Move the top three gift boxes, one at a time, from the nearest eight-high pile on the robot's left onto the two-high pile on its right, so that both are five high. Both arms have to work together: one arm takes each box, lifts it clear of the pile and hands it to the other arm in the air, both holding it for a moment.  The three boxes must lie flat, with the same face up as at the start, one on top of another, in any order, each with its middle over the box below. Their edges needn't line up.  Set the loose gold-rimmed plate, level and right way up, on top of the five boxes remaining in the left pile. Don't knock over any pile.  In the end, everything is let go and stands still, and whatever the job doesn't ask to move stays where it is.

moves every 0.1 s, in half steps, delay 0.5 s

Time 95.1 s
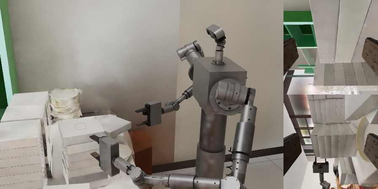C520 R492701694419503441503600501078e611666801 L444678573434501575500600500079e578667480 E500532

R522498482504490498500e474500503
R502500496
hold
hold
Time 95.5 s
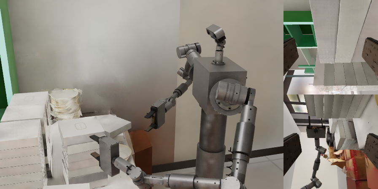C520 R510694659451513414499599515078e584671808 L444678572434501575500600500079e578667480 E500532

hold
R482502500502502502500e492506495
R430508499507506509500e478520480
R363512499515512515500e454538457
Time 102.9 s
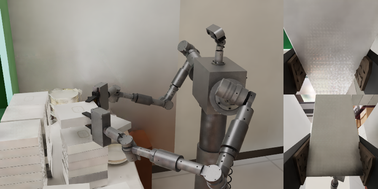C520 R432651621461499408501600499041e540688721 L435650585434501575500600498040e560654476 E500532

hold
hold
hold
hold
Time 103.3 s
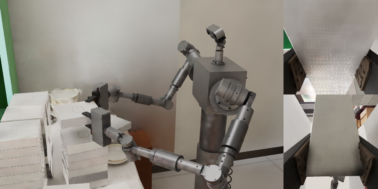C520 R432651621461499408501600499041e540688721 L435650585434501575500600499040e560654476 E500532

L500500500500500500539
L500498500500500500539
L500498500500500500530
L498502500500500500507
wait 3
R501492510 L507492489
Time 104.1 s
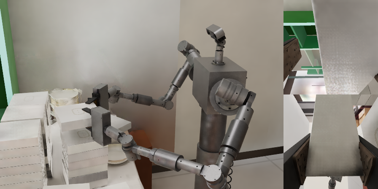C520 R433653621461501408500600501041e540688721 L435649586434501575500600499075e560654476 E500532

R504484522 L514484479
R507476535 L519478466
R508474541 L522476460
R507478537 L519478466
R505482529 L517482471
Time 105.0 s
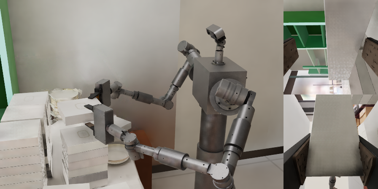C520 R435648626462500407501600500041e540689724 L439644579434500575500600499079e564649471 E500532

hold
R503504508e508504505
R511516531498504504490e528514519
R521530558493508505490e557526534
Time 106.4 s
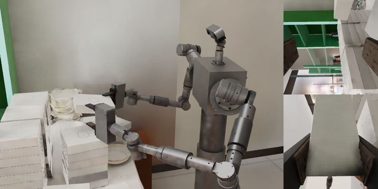C520 R449658664447486416487599491041e573697742 L441642576434500575499600499079e567646468 E500532

hold
hold
hold
hold
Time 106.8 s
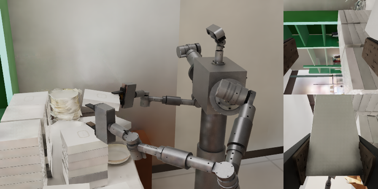C520 R458661681437482424482598491041e593695748 L441642576434500575499600499079e567646468 E500532

R502528522502502496490e513496509
R510594585505510488490e551482533
R529660657506520478490e591462553
R551686698509528475490e609446559
R569662694510528477490e603440551
R557602634508518483490e569454533
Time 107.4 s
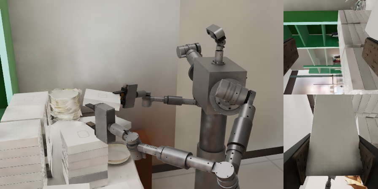C520 R459663683436482425483598491041e600692751 L441642576434500575499600499079e567646468 E500532

R527538555503508492490e527480515
R507506511
hold
hold
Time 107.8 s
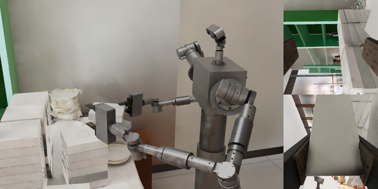C520 R469699720422498437498600499041e613685759 L441642575434500575499600499079e568646468 E500532

hold
hold
R500504500
R500508500
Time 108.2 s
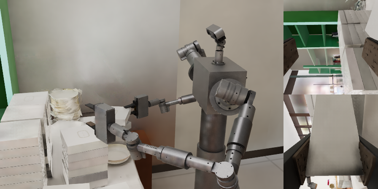C520 R472703729420501440501600501041e621681762 L440642576434500575499600499079e567646469 E500532

R500514500
R500516500
R500518500
R500518500
R498516500
R498512500
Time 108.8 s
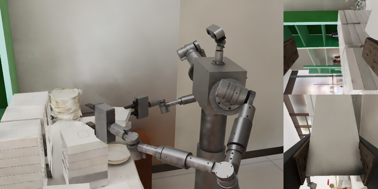C520 R472705729420502440501600501041e620681762 L441642576434500575499600499079e567646469 E500532

R500506498500498502538
R500502498502498500538
R500500500500500500528
hold
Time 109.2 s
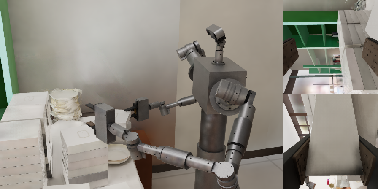C520 R472709728420502440501600501041e619682761 L441642576434500575499600499079e567646469 E500532

hold
hold
hold
R509500507
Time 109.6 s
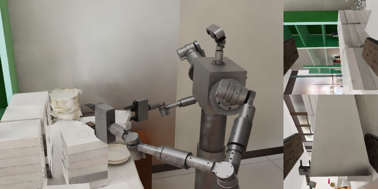C520 R472709728421500439500600500076e619682761 L441642576434500575499600499079e567646469 E500532

R519500514
R513500509
R515500511
R521500516
R513502511
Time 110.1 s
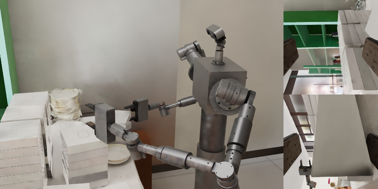C520 R473708728421500439500600499079e619682761 L441642576434500575499600499079e567646468 E500532

R513502511
R521500514
R515500511
R515500511
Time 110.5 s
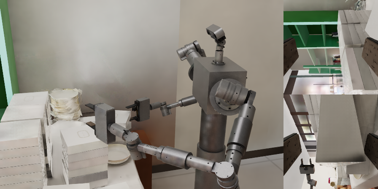C520 R476709730421500439500600499079e621681761 L441642576434500575499600499079e567646468 E500532

R519500516
R513502511
R509484507
R511468509
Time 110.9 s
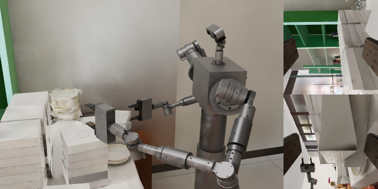C520 R479709732421500439500600499079e623679761 L441642576434500575499600499079e567646468 E500532

R517452514
R521440516
R519448514
R517460514
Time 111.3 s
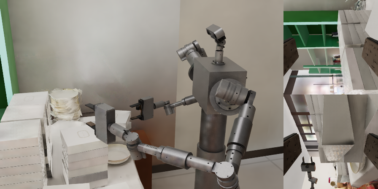C520 R482708734421500439500600499079e625678761 L441642576434500575499600499079e567646468 E500532

R507480507
R502496502
hold
hold
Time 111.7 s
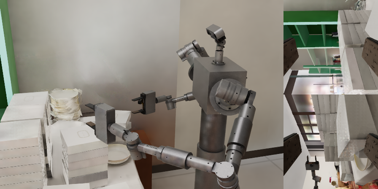C520 R485697737421499439500600499079e630673763 L441642576434500575499600499079e567646468 E500532

L500526498e507518509
L501594490e525562529
L511668487500496500500e551604553
L527706489502494498500e574618571
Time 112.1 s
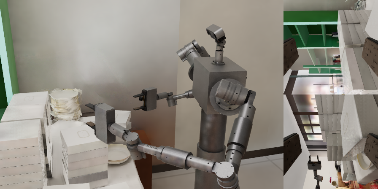C520 R487693738421499439499600499079e632671764 L441642576434500575499600499079e568648469 E500532

L543696496502494496500e579604576
L538632502502496496500e557566554
L518554502e526524523
L504508500
hold
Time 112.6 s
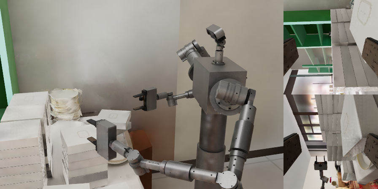C520 R487693738421499439500600499079e632671764 L442665574433500575498600499079e574660476 E500532

hold
hold
hold
R496484498502496502500e494504503
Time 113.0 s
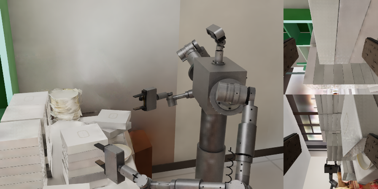C520 R487693738421499439500600499079e632671764 L448689574432501573501600500079e584673485 E500532

R489448489507486511500e475518510
R484412482514474517500e452534517
R486394477520466518500e427546523
R492396483529464515500e411550526
R496414496537470508500e401548527
R497438512540480502500e403540523
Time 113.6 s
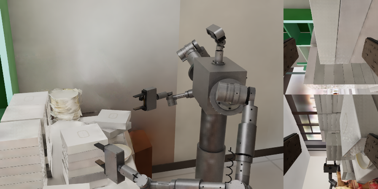C520 R486691738422499437499600500079e630672764 L448689574432501573501600500079e584673485 E500532

R496458524536490497500e410532518
R495474528529498495500e429522511
R496486522516500496500e457512508
R499494508e484504504
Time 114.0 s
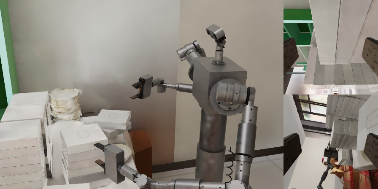C520 R484669735442507419487597519078e614682769 L448689574432501573501600500079e584673485 E500532

hold
hold
hold
hold
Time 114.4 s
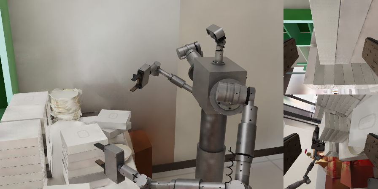C520 R484663739446525420488592537078e600687772 L448689574432501573501600500079e584673485 E500532

R490502497496500500500e494504495
R461504486490502499500e473512489
R425510469482502496500e443520483
R393516446474500494500e416526474
R367520415471498491500e395526464
R351522377471494487500e376522452
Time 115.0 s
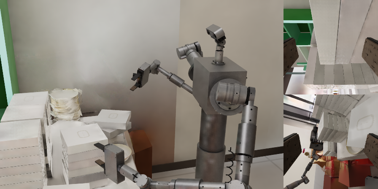C520 R483662740446527420488592538078e596688773 L448689574432501573501600500079e584673485 E500532

R346526339475490486500e361514443
R353526311481490484500e359500437
R366518282490488483500e356486430
R389516267499484486500e360472427
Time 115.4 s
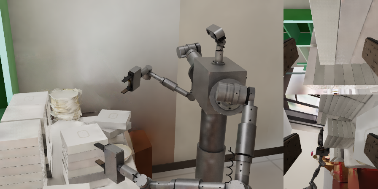C520 R465665732446517418492597525078e583692769 L448689574432501573501600500079e584673485 E500532

R413512275507484491500e372462428
R434510289513488493500e386454429
R453504319514492497500e408452437
R466502352514492501500e425454447
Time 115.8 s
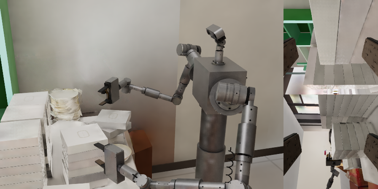C520 R433672697452509413504600508078e556694757 L448689574432501573501600500079e584673485 E500532

R478502399512494503500e448462461
R489500443508498501500e472478477
R496496478e489492491
R498498496
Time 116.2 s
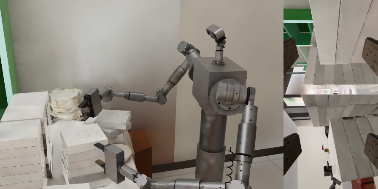C520 R415676651462518409511598515078e530686743 L448689574432501573501600500079e584673485 E500532

hold
hold
hold
R505502488500500500484 L497498506500500500492
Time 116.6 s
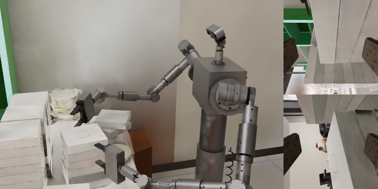C520 R411676631465524409509597522078e519680735 L449689574431501573501600500079e585673485 E500532

R510504479500500502484 L493498511500500500492
R508502485500500500494 L495498508
R508502483 L495498508
R512502477 L493498511
R510502483 L495498508
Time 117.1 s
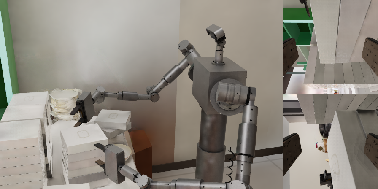C520 R411676630465524410509597522073e519680734 L448689574431501573501600500076e585673485 E500532

R508502485 L495498508
R510504479 L493498511
R510502483 L495498510
R510502483 L495498508
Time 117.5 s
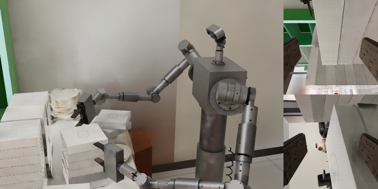C520 R413677626464524410509597522064e520680732 L447687576432500573500600500072e583674486 E500532

R510504477 L493496509
R508504483 L495496510
R510504483 L495498510
R512502477 L493498511
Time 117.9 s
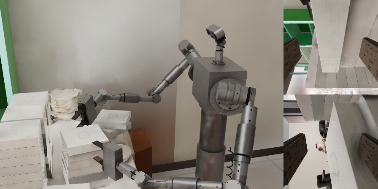C520 R414677623464524410509597522063e521681731 L446687577432500573500600500072e581674486 E500532

R510502483 L495498508
R510502483 L495496510
R510504477 L493498511
R508504483 L495498508
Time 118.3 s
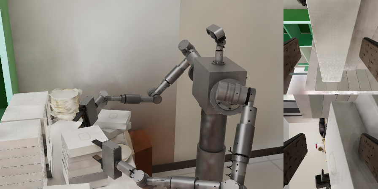C520 R416678620464524410509597522063e523681729 L445687579432500573500600500072e580674487 E500532

R505500494 L500498504500500500460
L500500502500500500460
L500500500500500500460
L500500500500500500460
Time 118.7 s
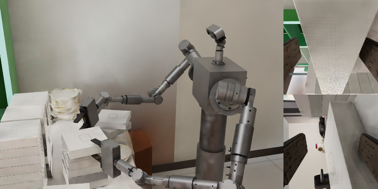C520 R418679617464524410510597522063e524681728 L443686582432500573500600500072e578675488 E500532

L500500500500500500460
L500500500500500500460
R505490509496500502509 L498484500
R510480517492500503509 L496468498
